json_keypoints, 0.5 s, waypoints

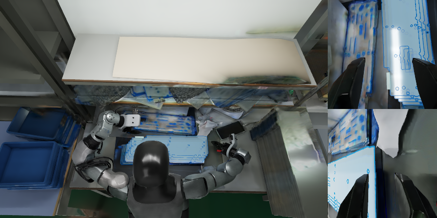R 259 -308 56, 59 66 -47, -3 -56 -83, 25. L 267 79 260, 10 -68 -72, -98 7 -21, 48. Camera -101 -15 1084, 49 -2 -87, 0 -100 2
{"right": {"points": [188.7, -386.7, 112.4, 259.7, -294.9, 74.3, 258.3, -320.3, 37.1]}, "left": {"points": [254.8, 161.3, 346.3, 233.5, 81.8, 252.6, 300.3, 76.8, 266.6]}}

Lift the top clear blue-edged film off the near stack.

{"right": {"points": [191.6, -360.8, 100.5, 262.8, -268.5, 64.6, 262.0, -292.3, 28.2]}, "left": {"points": [254.7, 161.2, 346.4, 233.8, 81.7, 252.6, 300.0, 76.8, 266.5]}}
